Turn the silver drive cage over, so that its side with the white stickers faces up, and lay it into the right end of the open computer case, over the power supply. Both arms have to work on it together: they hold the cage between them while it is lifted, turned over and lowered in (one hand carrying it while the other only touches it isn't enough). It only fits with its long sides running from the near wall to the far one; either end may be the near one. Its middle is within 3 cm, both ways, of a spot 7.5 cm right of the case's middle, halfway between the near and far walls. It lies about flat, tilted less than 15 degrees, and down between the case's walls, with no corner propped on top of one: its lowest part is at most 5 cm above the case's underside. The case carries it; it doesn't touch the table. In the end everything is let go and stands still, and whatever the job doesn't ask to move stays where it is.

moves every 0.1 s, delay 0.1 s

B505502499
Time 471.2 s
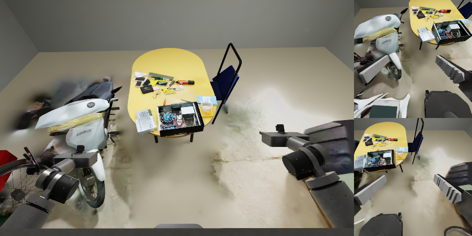C550 R608663369503567574600497499078e614629252 L388685355496569572600504502078e386632238 E500550

R500497502 B509504499
R500497502 B514506500
B517507500
B518508499
B519508499
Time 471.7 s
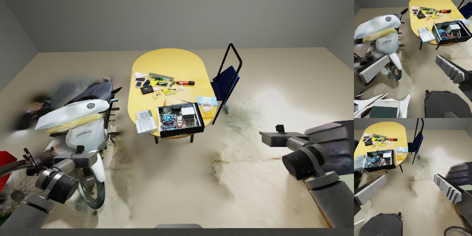C550 R608663369503567574600497498078e614629252 L387685355496569572600504502078e386632237 E500550

B519509500
B519509500
B519509499
B518509499
B518509499
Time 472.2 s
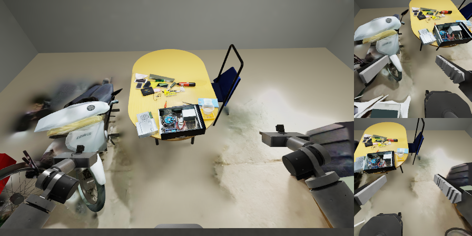C550 R608663369503567574600497498078e614629252 L387685355496569572600504502078e386632237 E500550

B518509499
B519509499
B519509500
B519509500
B519509500
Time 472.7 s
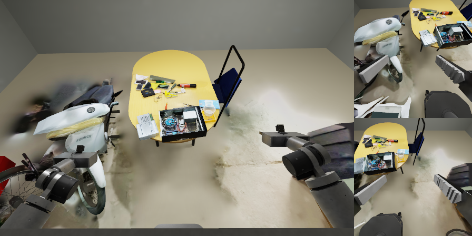C550 R608663369503567574600497498078e614629252 L388685355496569572600504502078e386632237 E500550

B518509499
B518509499
B518509500
B519509500
B519509499
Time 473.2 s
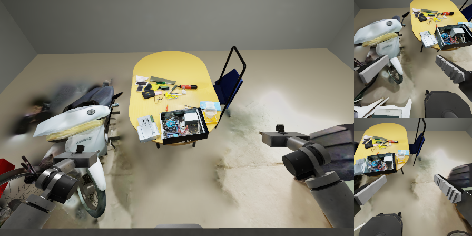C550 R608663369503567574600497498078e614629252 L388685355496569572600504502078e386632237 E500550

B519509499
B519509499
B518509499
B518509500
B518509500
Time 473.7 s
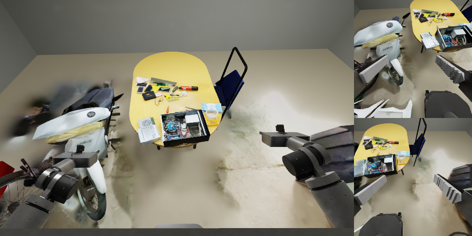C550 R608663369503567574600497498078e614629252 L388685355496569572600504502078e386632237 E500550

B519509499
B519509499
B519509500
B519509500
B518508499
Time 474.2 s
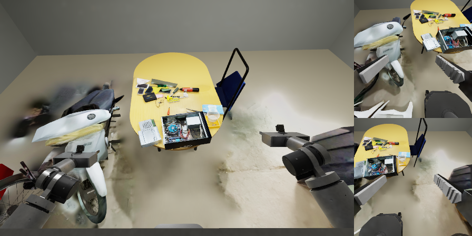C550 R608663369503567574600497498078e614629252 L388685355496569572600504502078e386632237 E500550

B518508499
B518509499
B518509499
B519509500
B519509500
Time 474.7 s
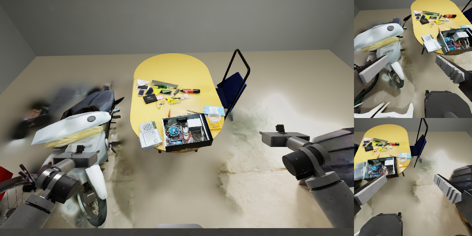C550 R608663369503567574600497498078e614629252 L388685355496569572600504502078e386632237 E500550

B519509499
B519509499
B519509499
B518509500
B518509500
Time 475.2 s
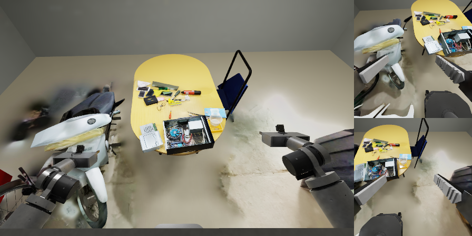C550 R608663369503567574600497498078e614629252 L388685355496569572600504502078e386632237 E500550

B518509500
B519509499
B519509499
B519509499
B519509500
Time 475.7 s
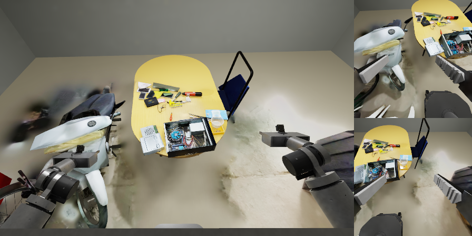C550 R608663369503567574600497498078e614629252 L388685355496569572600504502078e386632237 E500550

B518509500
B518509499
B518509499
B519509499
B519509500
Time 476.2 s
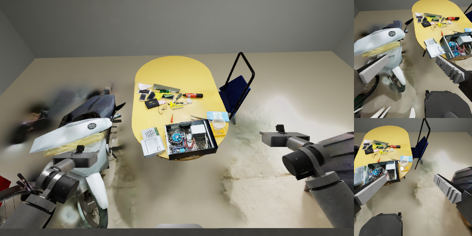C550 R608663369503567574600497498078e614629252 L388685355496569572600504502078e386632237 E500550

B519509500
B519509499
B518508499
B518508499
B518508500
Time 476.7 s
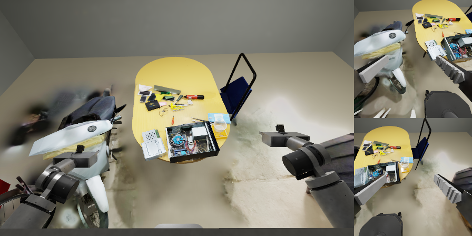C550 R608663369503567574600497498078e614629252 L388685355496569572600504502078e386632237 E500550

B518509500
B519509499
B519509499
B519509499
B519509499
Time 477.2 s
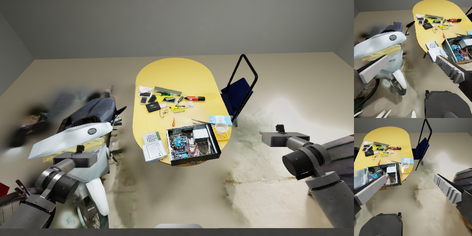C550 R608663369503567574600497498078e614629252 L388685355496569572600504502078e386632237 E500550

B519509500
B518509500
B518509500
B518509499
B519509499
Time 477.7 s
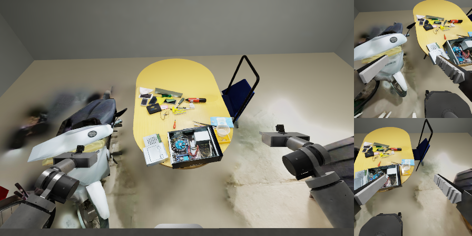C550 R608663369503567574600497498078e614629252 L388685356496569572600504502078e386632237 E500550

B519509499
B519509500
B519509500
B518509499
B518509499
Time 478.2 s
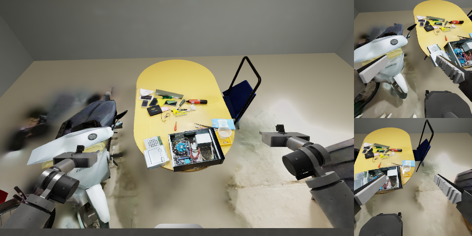C550 R608663369503567574600497498078e614629252 L388685356496569572600504502078e386632237 E500550

B518509500
B518509500
B519509499
B519509499
B519509499
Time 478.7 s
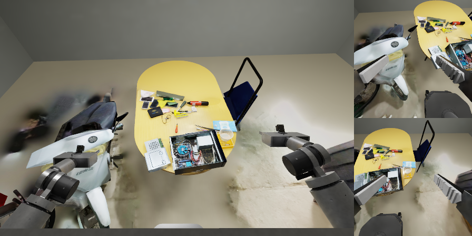C550 R608663369503567574600497498078e614629252 L388685356496569572600504502078e386632237 E500550

B519509499
B518509500
B518509500
B518509499
B519509499
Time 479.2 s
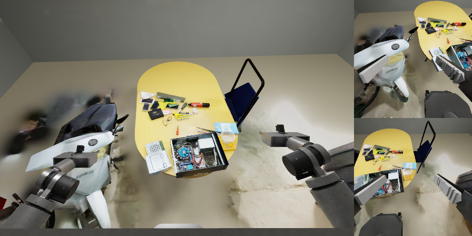C550 R608663369503567574600497498078e614629252 L388685356496569572600504502078e386632237 E500550

B519509500
B519509500
B519509499
B518509499
B518509500
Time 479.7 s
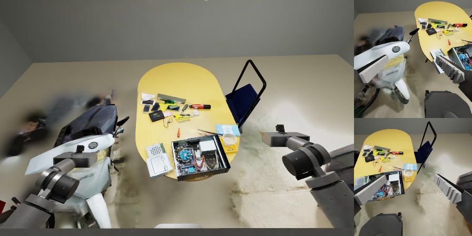C550 R608663369503567574600497498078e614629252 L388685356496569572600504502078e386632237 E500550

B518509500
B519508499
B519508499
B519509500
B519509500
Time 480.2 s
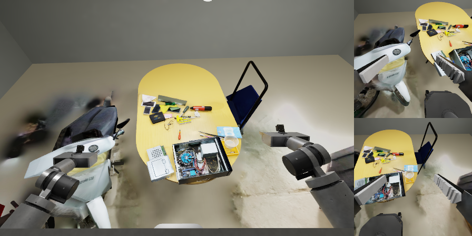C550 R608663369503567574600497498078e614629252 L388685356496569572600504502078e386632237 E500550

B518509499
B518509499
B518509499
B519509499
B519509500
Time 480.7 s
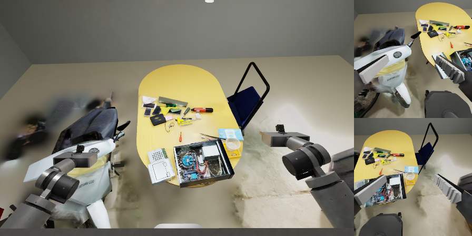C550 R608663369503567574600497498078e614629252 L388685356496569572600504502078e386632237 E500550

B519509500
B519509499
B518509499
B518509500
B518509500
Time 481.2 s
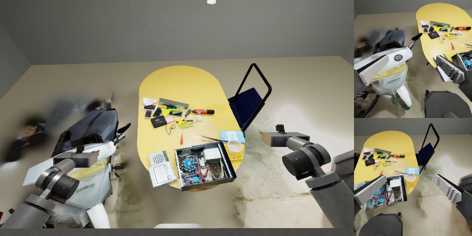C550 R608663369503567574600497498078e614629252 L388685356496569572600504502078e386632237 E500550

B518509499
B519509499
B519509499
B519509500
B519509500
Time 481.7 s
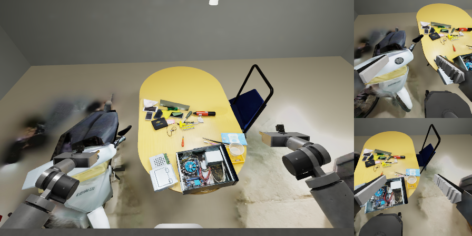C550 R608663369503567574600497498078e614629252 L388685356496569572600504502078e386632237 E500550

B519509499
B518509499
B518509499
B518509500
B518509500
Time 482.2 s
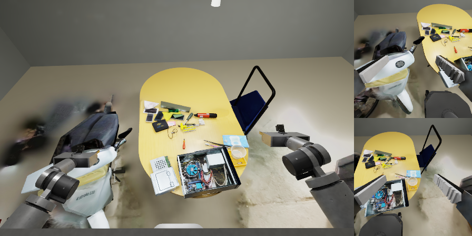C550 R608663369503567574600497498078e614629252 L388685356496569572600504502078e386632237 E500550

B519508499
B519508499
B519508499
B519509500
B518509500
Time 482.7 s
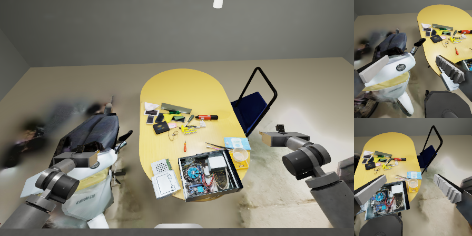C550 R608663369503567574600497498078e614629252 L388685356496569572600504502078e386632237 E500550

B518509499
B518509499
B519509499
B519509500
B519509500
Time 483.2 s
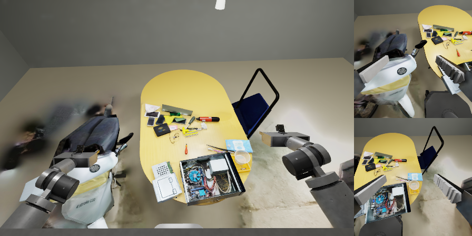C550 R608663369503567574600497498078e614629252 L388685356496569572600504502078e386632237 E500550

B519509499
B518509499
B518509500
B518509500
B518509499
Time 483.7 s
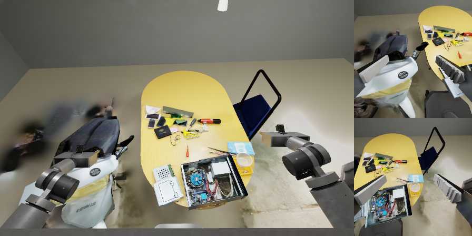C550 R608663369503567574600497498078e614629252 L388685356496569572600504502078e386632237 E500550

B519509499
B519509499
B519509500
B519509500
B518509500
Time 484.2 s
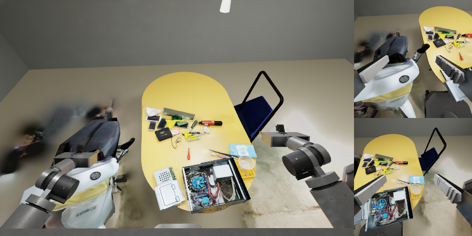C550 R608663369503567574600497498078e614629252 L388685356496569572600504502078e386632237 E500550

B518509499
B518509499
B518509499
B519509499
B519509500
